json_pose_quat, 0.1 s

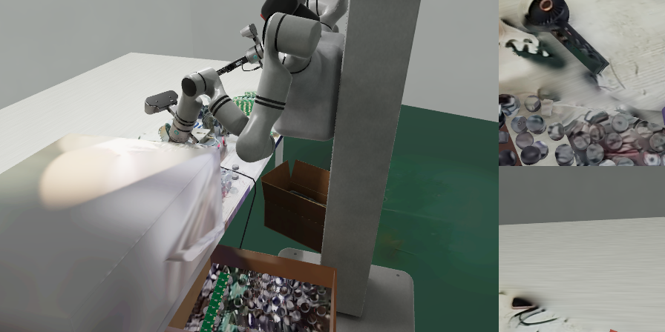R 404 -325 238, 86 15 -49, 13 -99 -8, 50. L 348 214 121, 44 -16 -88, -37 -93 -1, 59. Camera -219 1145 721, 28 -83 -49, -95 -32 0
{"right": {"position": [0.404, -0.325, 0.238], "rotation": [0.066, -0.861, -0.037, -0.502], "gripper": 0.050}, "left": {"position": [0.348, 0.214, 0.121], "rotation": [0.040, 0.952, -0.183, 0.241], "gripper": 0.059}}

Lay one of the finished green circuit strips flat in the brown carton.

{"right": {"position": [0.398, -0.324, 0.233], "rotation": [0.059, -0.886, -0.014, -0.460]}, "left": {"position": [0.317, 0.208, 0.112], "rotation": [0.046, 0.949, -0.225, 0.215], "gripper": 0.058}}
